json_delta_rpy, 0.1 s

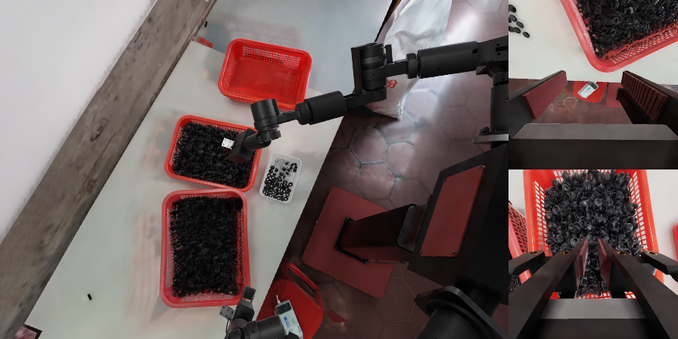R 663 24 115, 43 4 -90, 11 -99 1, 17. L 389 464 184, 4 -1 -100, 4 -100 2, 86. Camera 424 292 1245, 10 -22 -97, -91 -42 0

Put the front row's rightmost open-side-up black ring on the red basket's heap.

{"right": {"position": {"x": 0.0, "y": 0.0, "z": -1.4}, "grip": 0.14}}
